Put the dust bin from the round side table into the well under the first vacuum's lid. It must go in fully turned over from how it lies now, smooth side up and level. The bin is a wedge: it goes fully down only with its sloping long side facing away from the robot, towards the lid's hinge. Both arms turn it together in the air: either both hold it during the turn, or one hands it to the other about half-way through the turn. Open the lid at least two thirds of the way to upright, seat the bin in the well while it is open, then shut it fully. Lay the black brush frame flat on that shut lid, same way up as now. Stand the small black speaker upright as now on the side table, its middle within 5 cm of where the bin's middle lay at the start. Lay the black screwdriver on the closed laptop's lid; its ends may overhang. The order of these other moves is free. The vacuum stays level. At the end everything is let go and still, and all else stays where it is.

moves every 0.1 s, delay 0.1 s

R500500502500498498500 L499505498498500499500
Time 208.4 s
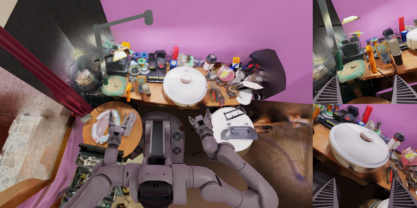C569 R570760334503564576589463527119e620726219 L436766337503534594594530486119e383708192

R500501505501495497500 L498510497497501498500
R500501510502492494485 L495523492492502495487
R500501511502490492486e503491499 L491534488488503492487e514496481
R499500511502490492487e505485496 L487548483484504489478e516499481
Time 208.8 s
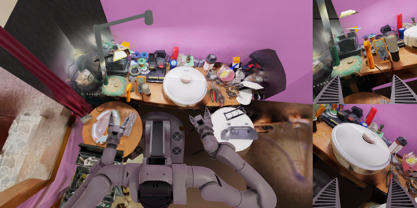C569 R570760337501563578583457534106e620727220 L435772335508541591595524481109e384706190

R496506506500490493493 L482557481481503487484
R497504507500491493489 L481561479480504486482
R498505506500491493493e504484493 L483563478480505486490e495512509
R498504506501491493489e505479488 L483564478481506487492e491518517
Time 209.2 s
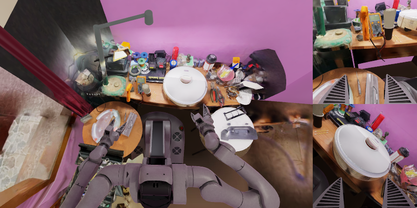C569 R570760342497561580573447543090e621723218 L430795327523561576596499472080e386706188

R496509503500491494493 L483562480482505486500
R497508505500491494488 L486557485484505488495
R498506507501490493491 L491554489486505490500
R498506509502489492486 L500542502492503494500
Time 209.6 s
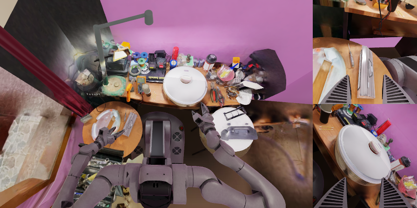C569 R569761346493559580561439551072e622717214 L425820318541572556591473468073e381713198

R498508508502489491491 L506532513496501498500
R498508509503488490500 L508518515
R498508509503487490500e498497492 L504510514
R498509510504486489500e497502492 L502505507
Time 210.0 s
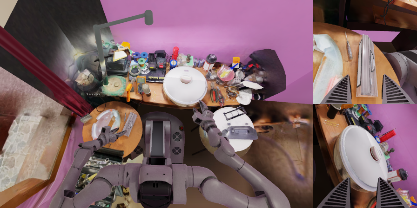C569 R569762351487556582542428556060e622711211 L428832320545574551589468468072e378719209

R500505514506486488500 L499501503
R500507514508484486500
R499511513508482485500
R498515513507482486500e499507502
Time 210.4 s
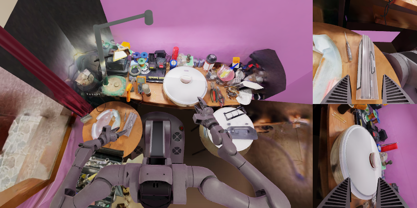C569 R569762357480550584514416553060e622710209 L428833321545574551589468468072e378720210

R498514514508483486500e499513506
R498505521508489491500
R495510519504494495500
R494510515501497497500
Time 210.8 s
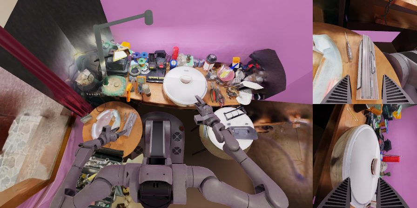C569 R569768363472547584490412546060e622712212 L428833322545574551589468468072e378720210

R494508512e499515513
R497504508e498515505
R500500500500500500500
R500500500
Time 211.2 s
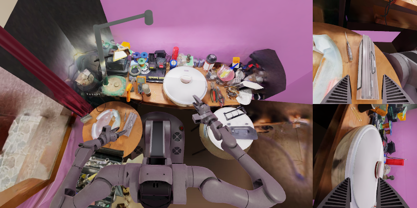C569 R567773365471549582488413547060e623715216 L428833322544574551589468468072e378720210

hold
R498498501
R499499500
Re502495502
R500498502502499501500
